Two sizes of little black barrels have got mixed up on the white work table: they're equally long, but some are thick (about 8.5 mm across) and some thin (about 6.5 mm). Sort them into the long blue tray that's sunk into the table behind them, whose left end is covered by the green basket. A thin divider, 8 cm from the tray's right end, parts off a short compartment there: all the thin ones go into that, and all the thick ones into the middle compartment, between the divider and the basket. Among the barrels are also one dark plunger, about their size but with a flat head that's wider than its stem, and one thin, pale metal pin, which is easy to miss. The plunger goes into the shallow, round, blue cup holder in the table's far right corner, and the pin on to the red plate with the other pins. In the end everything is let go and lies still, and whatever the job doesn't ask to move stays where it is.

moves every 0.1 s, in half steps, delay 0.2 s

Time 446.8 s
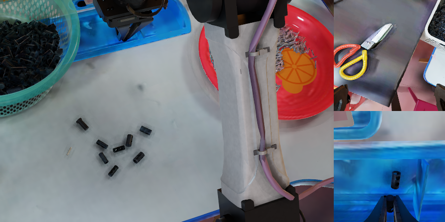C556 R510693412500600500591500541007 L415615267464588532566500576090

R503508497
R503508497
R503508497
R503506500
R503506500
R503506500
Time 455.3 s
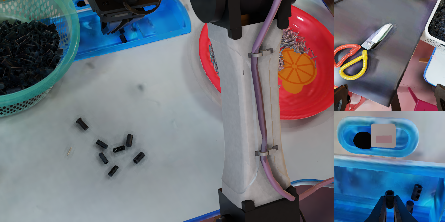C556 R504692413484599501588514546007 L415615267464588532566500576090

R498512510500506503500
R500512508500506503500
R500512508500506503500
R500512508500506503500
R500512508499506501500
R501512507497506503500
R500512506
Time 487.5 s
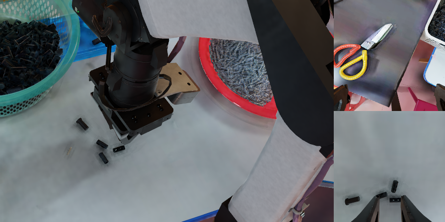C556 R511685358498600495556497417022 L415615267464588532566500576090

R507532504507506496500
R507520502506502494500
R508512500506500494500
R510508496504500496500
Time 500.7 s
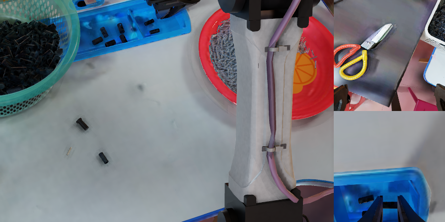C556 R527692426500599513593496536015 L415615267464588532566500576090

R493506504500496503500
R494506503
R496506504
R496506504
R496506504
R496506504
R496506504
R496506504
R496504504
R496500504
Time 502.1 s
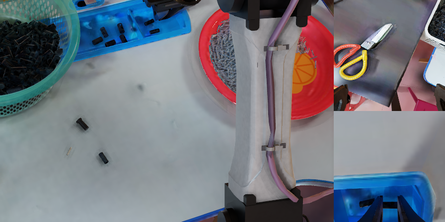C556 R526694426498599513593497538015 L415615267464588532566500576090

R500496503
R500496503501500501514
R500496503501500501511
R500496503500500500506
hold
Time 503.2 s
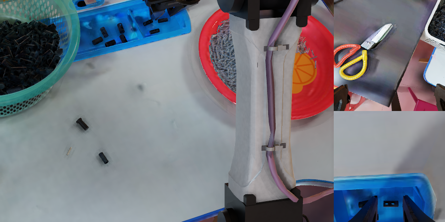C556 R526693427498599513592497538026 L415615267464588532566500576090

R475404416507492504500
R463404380511488506500
R455432358513486507500
R452456360514488509500
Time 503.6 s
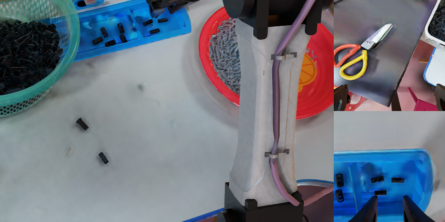C556 R524683415496599513591498542026 L415615267464588532566500576090

R452472369515490510500
R453478373517492512500
R453482379517494512500
R455484383517496512500
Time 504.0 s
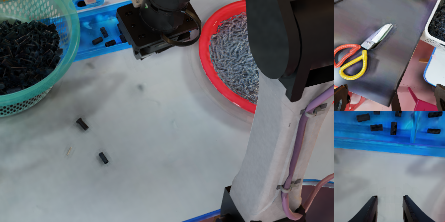C556 R517680389493599515585499552026 L415615267464588532566500576090

R460490394517500512500
R465494403515502510500
R474500417514504509500
R478506427513506507500
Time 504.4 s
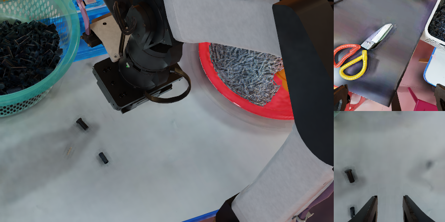C556 R509680368486597518580500560026 L415615267464588532566500576090

R483518444513510507500
R488526456511510506500
R493530481510512507500
R494528500510512507500
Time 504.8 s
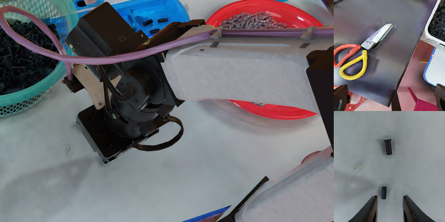C556 R506684354484597519578500563026 L415615267464588532566500576090

R495522513510512507500
R497518514510510504500
R498510513510508504500
R497502511508508503500
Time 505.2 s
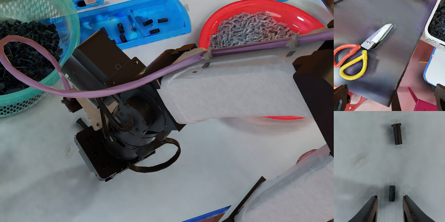C556 R506689353483596520580501561026 L415615267464588532566500576090

R500498508507508502500
R501498507506506500500
R503498506506506500500
R503498506506506500500
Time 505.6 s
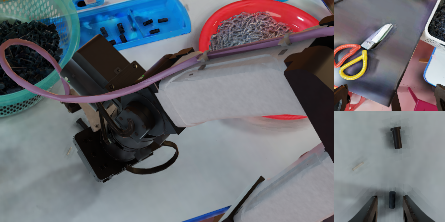C556 R505690354482596522580501560026 L415615267464588532566500576090

R503498506506506500500
R503498506506506500500
R503498506506504500500
R504498504506504500500
R504498504
R504500502
R503498503
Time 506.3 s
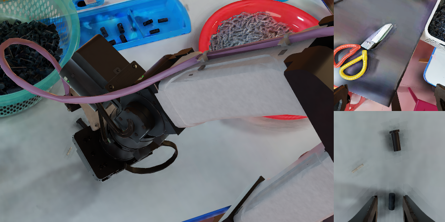C556 R505689354482596523581500559026 L415615267464588532566500576090

R504498502
R504498502
R504498502
R504498502
R504498502
R503498503
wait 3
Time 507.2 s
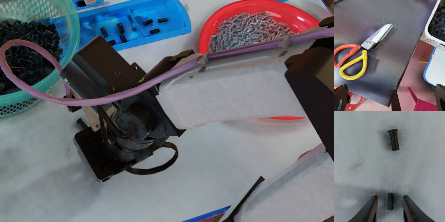C556 R505690354483595524581500559026 L415615267464588532566500576090

R501498501500502500480
R501498501500502500480
R500498500500502500491
hold
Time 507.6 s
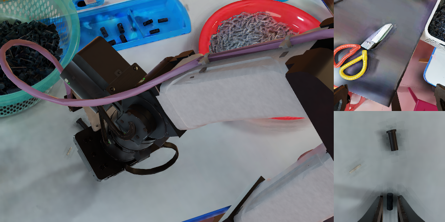C556 R506689354483595525581500558005 L415615267464588532566500576090

hold
hold
R501484501499500501506
R503468506
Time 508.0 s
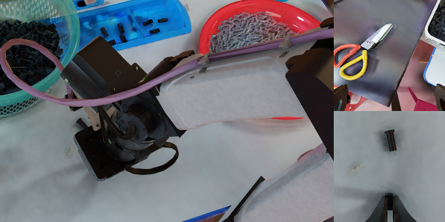C556 R506689355483595525582499557005 L415615267464588532566500576090

R515450539497502500500
R522436573
R536446613494500497500
R545464625492494494500
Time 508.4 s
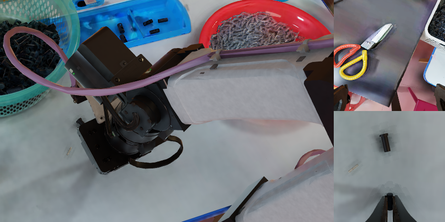C556 R508683360484595526585500553005 L415615267464588532566500576090

R551488631486490491500
R549498633487488493500
R544498633489486497500
R542500634490486498500
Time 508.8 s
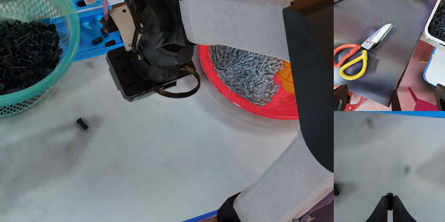C556 R517679384489596525588497547005 L415615267464588532566500576090

R540506623490488498500
R539512613490488498500
R533524593489490500500
R531532581487492501500
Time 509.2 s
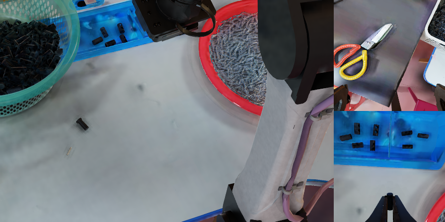C556 R525678407492597524588496548005 L415615267464588532566500576090

R521548557487492501500
R516560540490494501500
R508564517491494503500
R503560511494494503500
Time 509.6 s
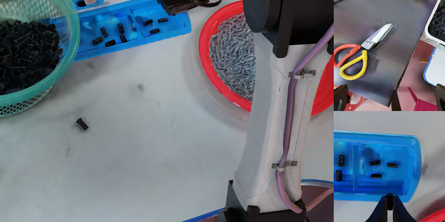C556 R529684419493598520588496548005 L415615267464588532566500576090

R497544514498494504500
R493538510500494506500
R494528506498494504500
R496524501497494506500
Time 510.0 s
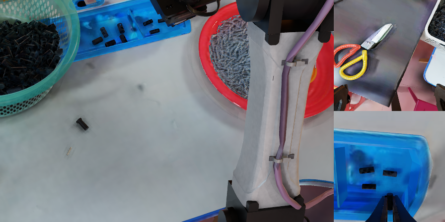C556 R529690420494598519587496549005 L415615267464588532566500576090

R497522497496496504500
R497522494496496504500
R497522494493496504500
R497522494493496504500
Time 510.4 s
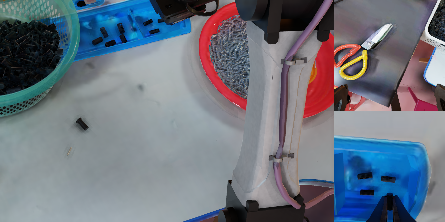C556 R529690421493598520587496549005 L415615267464588532566500576090

R497520494493496504500
R497520494493496504500
R497518494496496504500
R497518494496496504500
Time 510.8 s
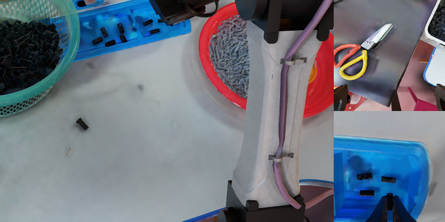C556 R529691421494598520587496549005 L415615267464588532566500576090

R497518494493496504500
R497518494493496504500
R497518494493496504500
R497518494493496504500
R497518494493496504500
R497518494493496504500
R497514497496496504500
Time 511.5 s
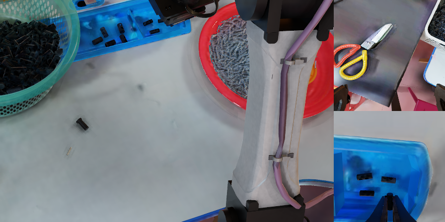C556 R529691421493598519587496549005 L415615267464588532566500576090

R499504501
R501498504
R501496504
R503498503
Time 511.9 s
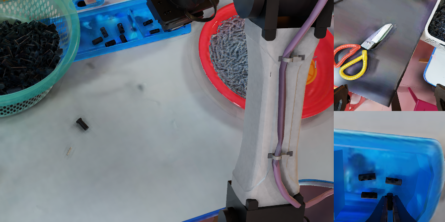C556 R529694420492598517586499551005 L415615267464588532566500576090

R503498503
R503498503
R503498503
R503498503
R503498503
R500498503
hold
R500498503
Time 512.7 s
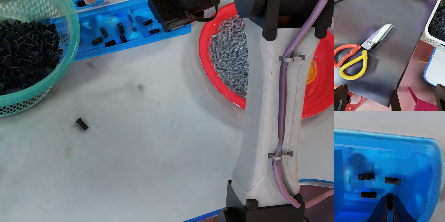C556 R529694420491598517586499551005 L415615267464588532566500576090

R500498503500500500514
R500498503501500499508
hold
hold
hold
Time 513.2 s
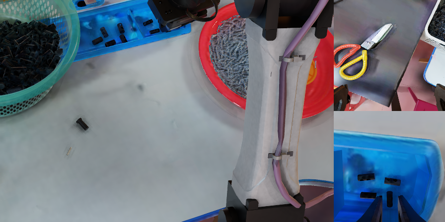C556 R529693420491598517586499551013 L415615267464588532566500576090

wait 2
R497484500
R494470500
R485438484504496502500
R478408471510492504500
R456400431517486509515
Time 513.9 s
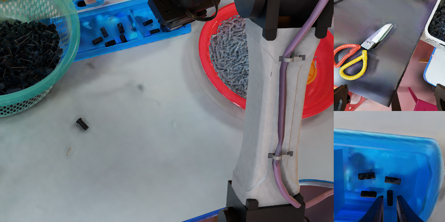C556 R529693420491598516586499551013 L415615267464588532566500576090

R433412395519482515515
R417448369519480517508
R410470371521480519500
R412482385524484522500
